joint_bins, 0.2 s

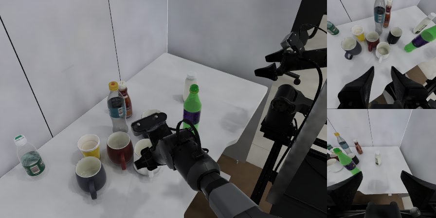R joints 3 -2 -29 -3 64 2, 97 -314 266, 88 -2 -47, -2 -100 1, 100. L joints -32 55 -35 -2 36 -4, 215 168 203, 49 -34 -80, -47 -88 9, 43. Camera -41 519 754, 41 -62 -67, -83 -56 0

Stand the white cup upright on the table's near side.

128 128 128 128 128 128 255 120 155 117 130 121 125 106
